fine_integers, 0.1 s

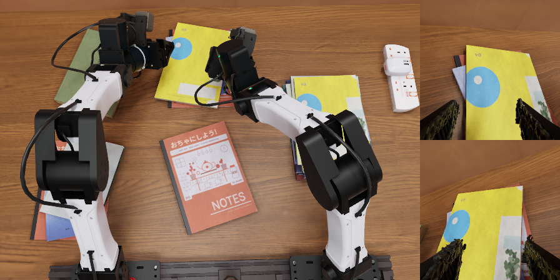R 533 -13 105, 81 19 -55, -4 -93 -37, 52. L 565 145 103, 67 -50 -56, -33 -87 38, 51. Camera 32 35 897, 32 -1 -95, -3 -100 0
53259,-1268,10539,-24986,2973,-12733,5217,56511,14543,10291,23957,-2059,10916,5148

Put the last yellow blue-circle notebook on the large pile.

53041,-1442,10056,-25057,3027,-12705,5104,56302,14295,9999,23959,-2094,10809,5090
